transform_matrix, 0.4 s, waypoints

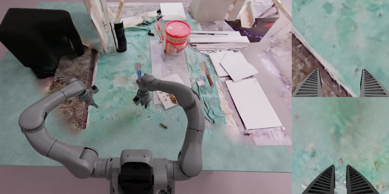R 512 -5 50, 0 0 -100, 67 74 0, 27. L 506 400 92, 25 7 -97, -65 -73 -22, 99. Camera -88 -44 1187, 52 2 -86, 3 -100 -1
right matrix: -0.743 0.669 0.004 0.512 0.669 0.743 0.000 -0.005 -0.002 0.003 -1.000 0.050; gripper: 0.027
left matrix: 0.720 -0.647 0.250 0.506 -0.681 -0.729 0.074 0.400 0.134 -0.224 -0.965 0.092; gripper: 0.099

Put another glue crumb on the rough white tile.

right matrix: -0.757 0.653 -0.001 0.511 0.653 0.757 -0.007 -0.004 -0.004 -0.006 -1.000 0.046; gripper: 0.026
left matrix: 0.720 -0.647 0.251 0.506 -0.681 -0.729 0.075 0.400 0.135 -0.225 -0.965 0.092; gripper: 0.100
